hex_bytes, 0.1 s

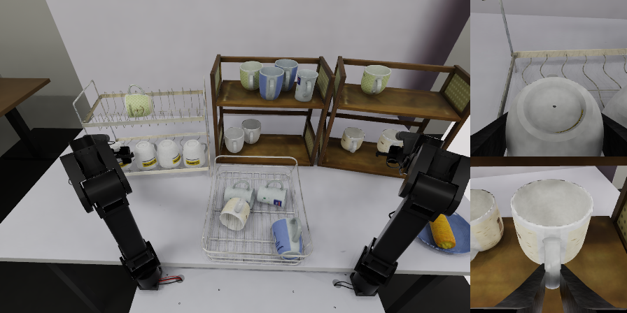R 580 585 712, 22 43 88, 97 0 -24, 13. L -436 584 716, -5 43 90, 100 -1 6, 72. Camera 704, 0 65 76, 100 0 0

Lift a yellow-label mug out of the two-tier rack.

800800800800800800FFF8008008008087F5801A38
